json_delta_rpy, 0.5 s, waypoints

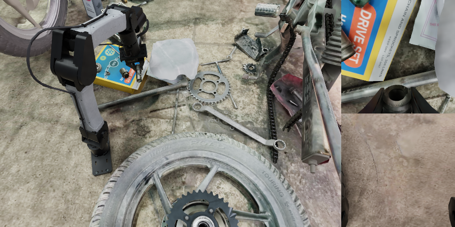R 273 -449 309, 49 -2 -87, -2 -100 1, 98. L 205 667 128, 10 4 -99, 99 -11 9, 26. Camera 184 6 779, 12 53 -84, 97 -24 -1

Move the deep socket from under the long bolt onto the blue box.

{"right": {"position": {"x": 0.1, "y": 0.0, "z": 0.2}, "rotation": {"roll": 0.1, "pitch": -0.1, "yaw": -0.1}}, "left": {"position": {"x": -126.3, "y": 147.8, "z": 2.1}, "rotation": {"roll": -3.8, "pitch": 0.9, "yaw": 31.8}, "grip": 0.00}}
